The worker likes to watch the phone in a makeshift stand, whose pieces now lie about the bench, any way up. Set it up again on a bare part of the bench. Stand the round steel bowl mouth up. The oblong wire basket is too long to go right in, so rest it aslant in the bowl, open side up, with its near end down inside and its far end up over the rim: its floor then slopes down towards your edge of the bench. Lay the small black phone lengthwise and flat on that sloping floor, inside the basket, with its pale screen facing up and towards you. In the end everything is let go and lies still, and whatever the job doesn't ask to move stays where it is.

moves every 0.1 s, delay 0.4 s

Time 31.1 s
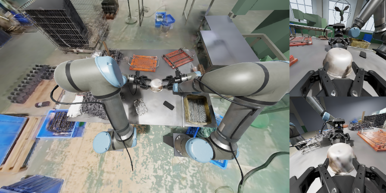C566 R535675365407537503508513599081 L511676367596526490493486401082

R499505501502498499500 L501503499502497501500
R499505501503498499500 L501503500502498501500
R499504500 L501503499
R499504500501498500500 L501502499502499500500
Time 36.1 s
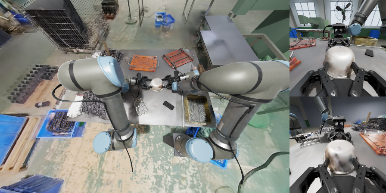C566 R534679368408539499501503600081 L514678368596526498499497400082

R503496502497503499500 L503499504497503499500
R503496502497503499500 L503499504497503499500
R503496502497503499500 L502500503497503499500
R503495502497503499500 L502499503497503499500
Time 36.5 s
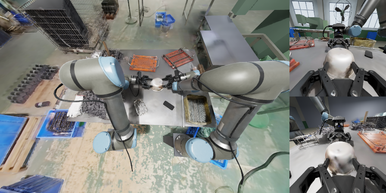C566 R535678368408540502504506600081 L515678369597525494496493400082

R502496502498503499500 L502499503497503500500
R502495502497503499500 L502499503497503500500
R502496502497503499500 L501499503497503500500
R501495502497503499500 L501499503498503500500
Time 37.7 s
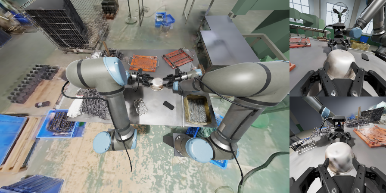C566 R537675370410544506515517597081 L517676373596522481485482403082

R498495500496503501500 L499498501496503501500
R499497500
R499497500
R499498501
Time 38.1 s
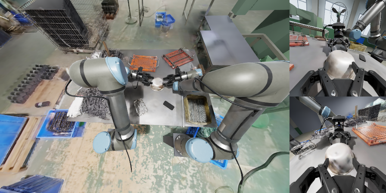C566 R537674370410544508520524595081 L517675374595521475481475405082

R499498501
R499498501
R500498500
hold
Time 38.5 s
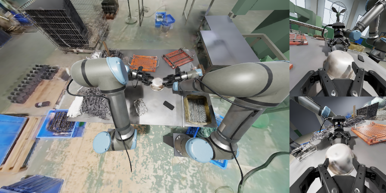C566 R536673370410543508521527594081 L516674374594521473479473406082

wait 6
R501502500502498500500 L499501499502498500500
R501504500504497501500 L497503498504497500500
R502506500507495501500 L496503497506495500500
R503508500507495501500 L495503497507495500500
R503509500508494501500 L495503496508494500500
R502509500507494501500 L495504497508494500500
R501507500505496501500 L497502498506495499500
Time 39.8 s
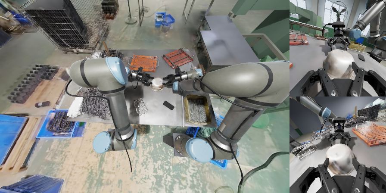C566 R536674370410543507519524595081 L516676373595522476481476405082

R501506500505496501500 L498502498505495499500
R500507500505496501500 L498501498505495500500
R500507499506496501500 L498502498505495500500
R499507500505497500500 L499501499505496500500
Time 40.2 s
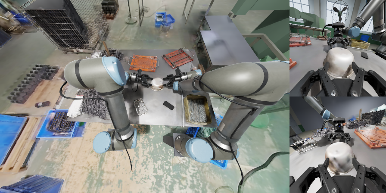C566 R537676370409541505511515598081 L515678372596524484488485402082

R499506500504497501500 L499502499505496500500
R499507500504496500500 L499502498505496500500
R499505500503497501500 L499501499504497500500
R499505500503498500500 L500500499503498500500
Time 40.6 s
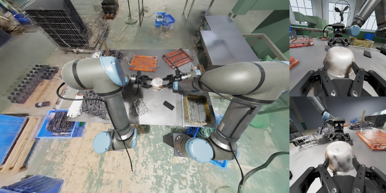C566 R537678369408539503507508599081 L514679371597524491493491401082

R499505500503498501500 L500501499503498500500
R499504500503497500500 L500502498503497500500
R499504500
R498502500 L500500500
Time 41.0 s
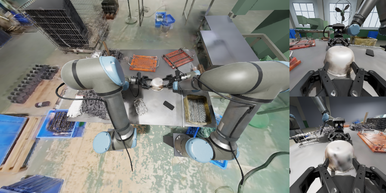C566 R537679369408538501503503600081 L514680370597525496497497400082

R497501500 L501499501
R497501500 L502499501
R497502500 L502499501
R497502500 L502499501
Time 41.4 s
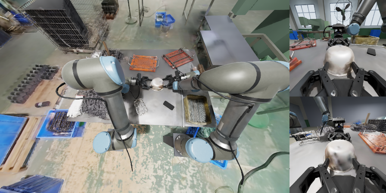C566 R537680369408538500500500600081 L514681369597525500500500400082

R497502500 L502499501
R498501499 L502499500
R498501500 L502499500
R498500500 L502498499
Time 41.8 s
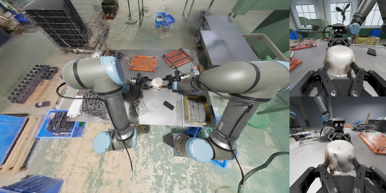C566 R536680369408538500500500600081 L515680369597525500500500400082

L501497500
R498499500 L501496500
R498497500 L501495500
R498498500 L501496500
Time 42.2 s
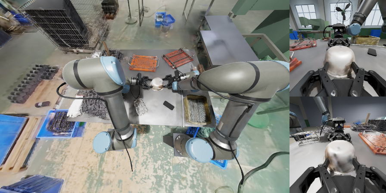C566 R536680369408538500500500600081 L515680369597525500500500400082

R498498500 L501497499
L501499499
L501499499
hold
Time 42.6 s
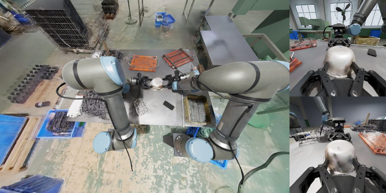C566 R535680369408538500500500600082 L515680369597525500500499400082

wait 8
R499499501 L502497500
R499498501 L502496501499500499500
R501496503497500501500 L504494503497501499500
R502494505495501501500 L505493505495501499500
R503493507493501501500 L506492506494501499500
R503493506493501500500 L505493506493501499500
R504494505493501500500 L504492506493501499500
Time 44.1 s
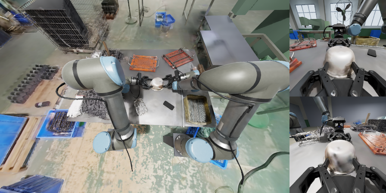C566 R536679369408538500500501600082 L515679370597525500500498400082

R504494504493501500500 L504492506493501499500
R505495504492501501500 L504493504493500499500
R505494504492501501500 L505493504492500499500
R505495502492501501500 L505494503492500499500
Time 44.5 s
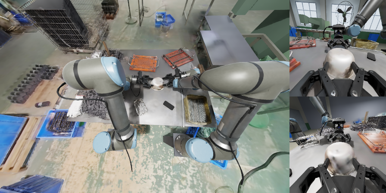C566 R537677371407537498501509600081 L517677371597523496499490401082

R504495501492501500500 L505493503491501500500
R504495501491501500500 L504494502491501500500
R505495501491501500500 L504494501491501500500
R505495500491501500500 L504494500492501499500
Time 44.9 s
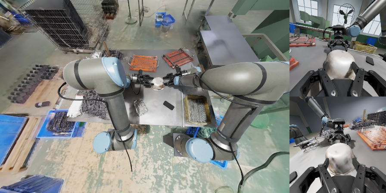C566 R538675372407536495502519598081 L519675373597521494498480402082

R505495499492501500500 L505493500492501500500
R505494498492501501500 L505493499491500500500
R505495497491501501500 L505494498490500500500
R505494497491501501500 L504493497491500500500
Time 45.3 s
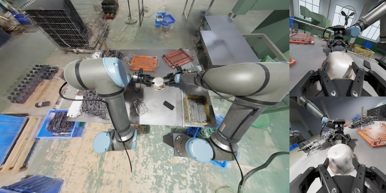C566 R540674372407536492503531595081 L520674373597520490497469405082

R504494496491500500500 L504492498491501500500
R504494495490500500500 L504493496491501500500
R504495495490501500500 L504493496491501500500
R504496494490501500500 L504494495491501500500
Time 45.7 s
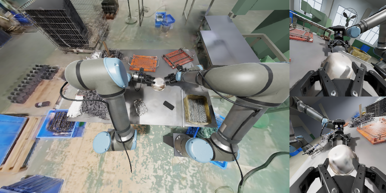C566 R542672371406534489504542590081 L522672372597518487496457410082

R504496494491501501500 L504494495490500500500
R504495494491501501500 L503494495491500500500
R504496494491501501500 L503495494491500501500
R504496494491501500500 L503494494491501501500
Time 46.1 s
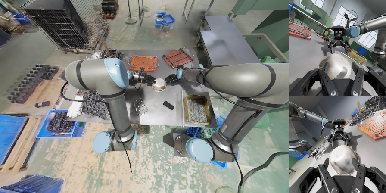C566 R543670369406532486505552585081 L523670371597517484495448415082

R503496493491501500500 L504494494490501501500
R503497493490501500500 L503495494491501500500
R503497493490501501500 L503497493491501500500
R503498493490501501500 L502498493491501501500
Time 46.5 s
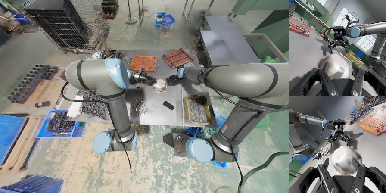C566 R544668367406529483505562578081 L525669368597515482495438422082

R503500492491501501500 L503498493490501501500
R502500492490500501500 L502497493490500501500
R503500492490500501500 L502497493491500500500
R502500492490501501500 L502498493491500501500
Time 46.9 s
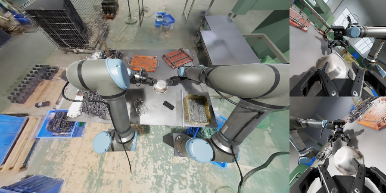C566 R545667364406527481506571570081 L526667366597513479494429430082

R503500492491501501500 L503497493491501501500
R502500492491501501500 L502498493490501501500
R502500492491500501500 L502498493490501500500
R502501492490501500500 L502499493491501501500
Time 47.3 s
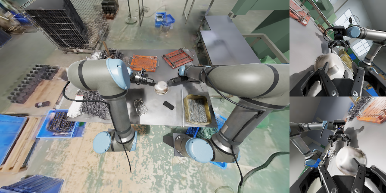C566 R546666361405523478505579561081 L527667363597511477494421439082

R502501492490501500500 L502498493491501501500
R503500492490501500500 L502498492491500501500
R502499491491500501500 L502497492491500500500
R502500492491500500500 L502499492491500500500
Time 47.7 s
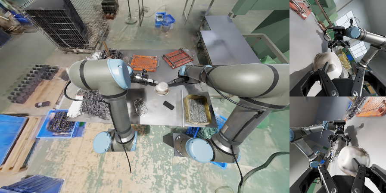C566 R547665358405520477505586551081 L527666360596508475494414450082

R502500492491500500500 L502498493491501500500
R502500492491500500500 L502498492491501500500
R502499491491500500500 L502498492492501500500
R502499492491500500500 L502498492492500500500
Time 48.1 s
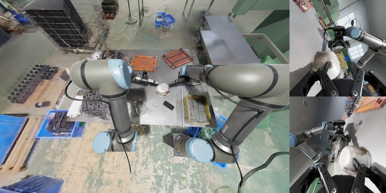C566 R548665355404517476505591541081 L528665357596506473495408460082

R503499492491500499500 L502498493492500500500
R503498492492499500500 L502497493492500500500
R502498492492499499500 L502497492492501500500
R502497493492499499500 L502497492493500500500
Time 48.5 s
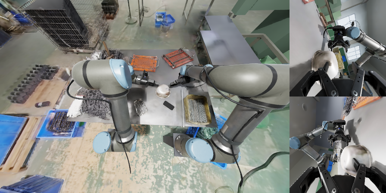C566 R548664352404514474506595531081 L529665354596503472494405471082

R502498493492499499500 L502497492493500499500
R503496493493499499500 L502496493494500499500
R503496493494499499500 L502496494494500498500
R502498496496500499500 L502497496496500499500
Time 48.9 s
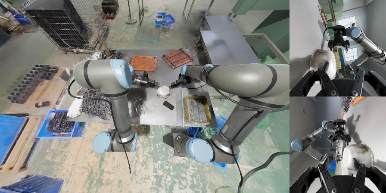C566 R549663349405512472506598521081 L530664351596500471494402480082

R501497496496499499500 L502498496496500499500
R501496496496499499500 L502497496496500499500
R501496496496499499500 L501497496496500499500
R502495496496499498500 L501496496496499499500
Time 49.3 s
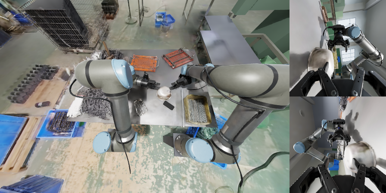C566 R550662347405511470507599512081 L530663349596496471492401488082

R502495495495499498500 L502495495496499499500
R503493495494499498500 L502494494495499498500
R502493495494499498500 L502495495495500498500
R502492496495499497500 L502495496495499497500
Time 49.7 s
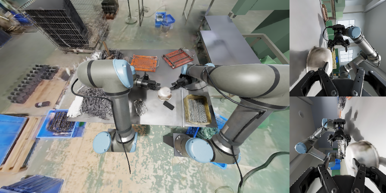C566 R550661346406511469509599508081 L531662347596493472491401493082

R502492497496499497500 L502494496496499497500
R502494498497500498500 L502495497497499498500
R501496499 L501496498498500499500
R501498499 L501498499
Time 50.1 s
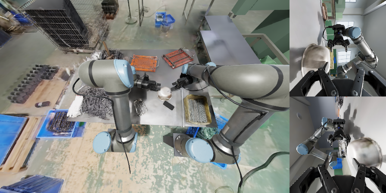C566 R551658344406511467511599501081 L532660345596489473489401500082

hold
hold
hold
hold
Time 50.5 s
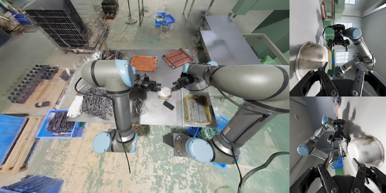C566 R552656343407512466514599498081 L532659344596486474486401503082

R501501500503497497500 L499501501504501501500
R503501500506495495500 L497501501508502502500
R504503499510493493500 L495501500513503504500
R505504499512492493500 L494501500515504505500
R505505498513491492500 L494503500516504506500
R505506499514491492500 L495504500516504505500
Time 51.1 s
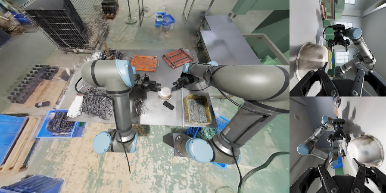C566 R552656343407514465515599500081 L532659344595487473487401501082

R505507498514491492500 L495504499517504505500
R505508498513491493500 L495505499517504505500
R504508498513491493500 L495505499516504505500
R504509499513491492500 L495506500516504505500
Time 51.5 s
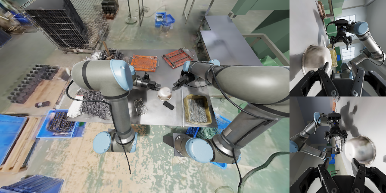C566 R554658343413528459523596516081 L530660344594499467493402483082

R504510499514491492500 L496506500516505505500
R505510498513491492500 L496507499517505506500
R504511498513491493500 L497508499516505505500
R504511498513491492500 L496508499517504505500
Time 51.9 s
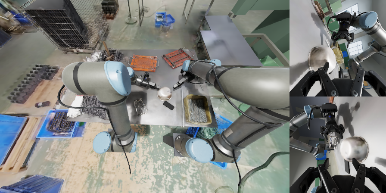C566 R556660342421543456529589535081 L529663343592512463497407463082

R503512499514491492500 L497509499516504505500
R503512498514491492500 L497509498517504505500
R503512499513491492500 L498510499516504505500
R503513499513491492500 L497509499516504505500
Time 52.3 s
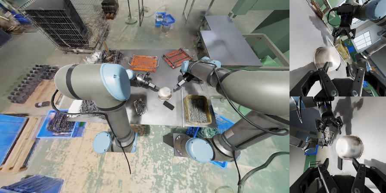C566 R558664341431558456532578553081 L527666343589526462501417445082

R503513499513491492500 L498510499516504506500
R502513498514491493500 L498510499517505506500
R502513499513491493500 L499511499517505505500
R501514499513491492500 L498510499516505505500
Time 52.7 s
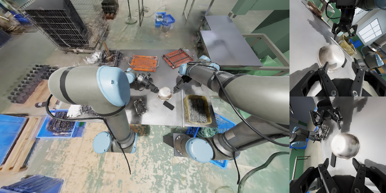C566 R559669341442571461532564569081 L526669343585540464503430428082

R501514500513491492500 L499511499516504505500
R501514499514491492500 L499510500517504505500
R501513500514491493500 L500511500517504505500
R500513499513491492500 L500511500516504505500
